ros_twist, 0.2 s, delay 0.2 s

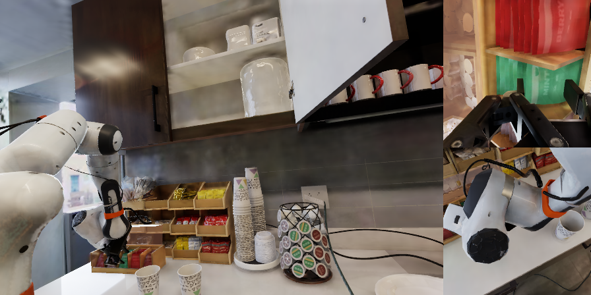R 435 536 70, 61 34 -72, -62 -35 -70, 49. Camera 12 -614 469, 71 69 8, 70 -71 -10

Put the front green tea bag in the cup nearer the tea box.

twist: {linear: {x: -0.001, y: 0.000, z: -0.018}, angular: {x: 0.00, y: 0.00, z: 0.00}}
gripper: {position: 0.048}
